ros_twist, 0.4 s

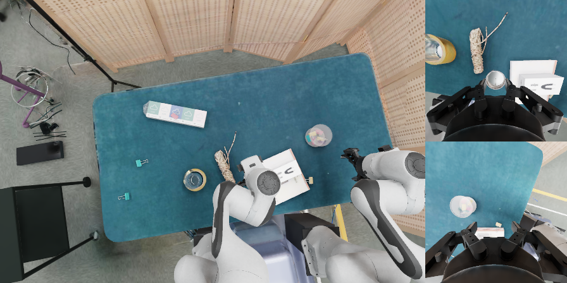R 334 -303 211, 0 0 -100, -93 -36 0, 85. L 309 72 140, 0 0 -100, 33 -94 0, 45. Camera 351 231 1181, 12 -1 -99, -6 -100 0

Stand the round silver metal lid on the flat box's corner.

right_twist: {linear: {x: 0.000, y: 0.000, z: 0.000}, angular: {x: 0.00, y: 0.00, z: 0.00}}
right_gripper: {position: 0.085}
left_twist: {linear: {x: -0.066, y: -0.093, z: -0.008}, angular: {x: 0.00, y: 0.00, z: 0.03}}
left_gripper: {position: 0.005}
